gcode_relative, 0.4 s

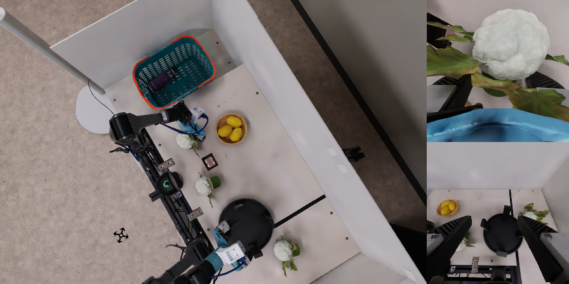R 204 -278 474, 78 3 -63, 2 -100 -2, 96. L 241 187 188, -2 -28 -96, -41 87 -25, 71. Camera 226 -17 1597, 6 9 -99, 86 -51 0

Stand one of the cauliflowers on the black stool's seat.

T2 G91 G1 X-0.6 Y-0.9 Z-2.1 A0.0 B0.3 C0.3 S17.5
